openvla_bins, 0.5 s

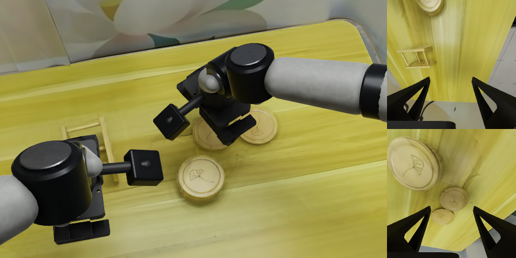R 37 -13 930, 0 47 88, -58 -72 38, 89. L -151 103 736, -3 45 89, 20 88 -44, 89. Camera 868, 0 -48 -88

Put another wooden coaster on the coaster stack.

130 130 143 128 128 128 255 128 128 128 128 128 128 252
